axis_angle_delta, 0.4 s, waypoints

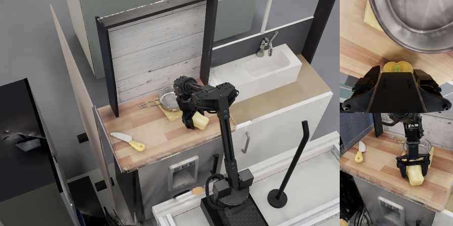R 295 -32 21, -32 -21 -93, 58 -82 -1, 51. Camera -428 374 1196, 54 -23 -81, -40 -92 0

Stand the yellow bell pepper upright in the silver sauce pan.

position: 0.4 0.3 0.1; rotation: 0.89 -0.24 -0.38 0.6; gripper: 0.0
